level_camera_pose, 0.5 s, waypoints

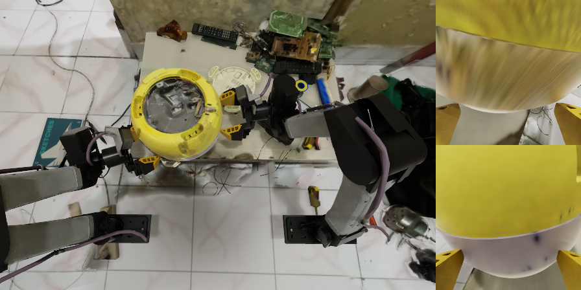R 12 532 236, -99 5 -14, -13 12 98, 94. L -206 572 159, 88 26 39, 45 -21 -87, 94. Camera 644, 0 96 27, 100 0 0
R503633309401505486487512598094 L449643290588526539545479413094

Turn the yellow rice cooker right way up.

R500631302403504476477513596094 L452637286592520533537482409094
